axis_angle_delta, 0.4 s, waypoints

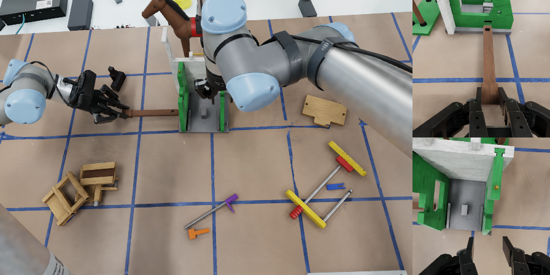R 565 -38 167, 9 0 -100, 6 -100 0, 45. L 611 281 39, -1 -71 -71, -100 0 1, 26. Camera 175 -20 791, 40 4 -91, -2 -100 -5

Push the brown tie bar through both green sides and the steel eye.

right position: 0.0 0.0 0.3; rotation: 0.25 -0.95 0.20 0.2; gripper: 4.5
left position: 0.3 -0.4 -0.1; rotation: -0.01 0.02 -1.00 0.9; gripper: 0.0
